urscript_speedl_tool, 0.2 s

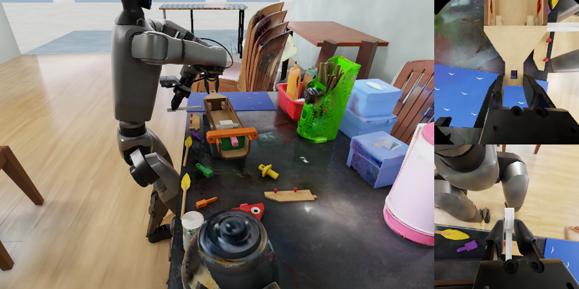R -168 441 957, -48 87 -9, -18 0 98, 16. L -19 426 1084, 9 87 -48, -98 0 -18, 28. Camera 519, 0 54 84, 100 0 0

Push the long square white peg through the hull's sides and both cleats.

speedl(in_tool([-0.013, 0.002, -0.007, 0.00, 0.00, 0.00]), a=5) # right
rq_move(255) # right
speedl(in_tool([0.000, 0.000, 0.000, 0.00, 0.00, 0.00]), a=5) # left
rq_move(255) # left
